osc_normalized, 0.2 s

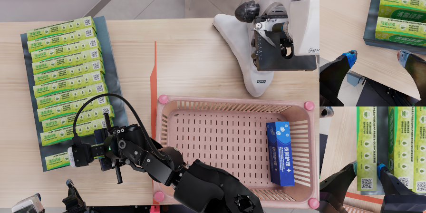R 261 139 106, -11 53 -84, 98 21 0, 27. L 168 252 124, 67 27 -69, 37 -93 0, 79. Camera 292 -18 714, 13 -1 -99, -3 -100 0

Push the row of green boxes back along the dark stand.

[0.002, 0.001, -0.017, 0.000, 0.000, 0.000, 1.00, 0.000, 0.000, 0.000, 0.000, 0.000, 0.000, -0.73]
